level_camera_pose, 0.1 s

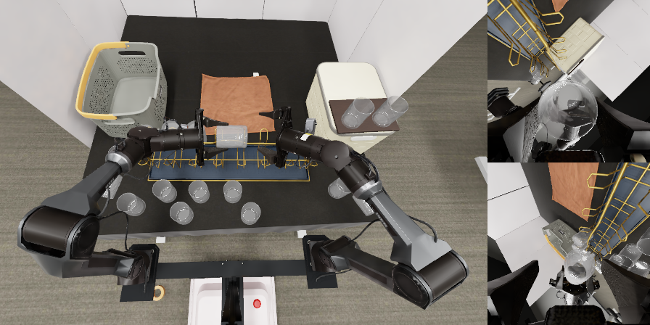R 81 534 329, -65 51 56, 0 74 -67, 97. L -35 563 329, 92 29 27, 2 -71 71, 67. Camera 850, 4 92 40, 100 -4 0
R520634332435551556500574433097 L491641332592529527502429571067

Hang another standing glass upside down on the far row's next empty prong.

R520634332435551556500574433098 L492635332593524528499426568056
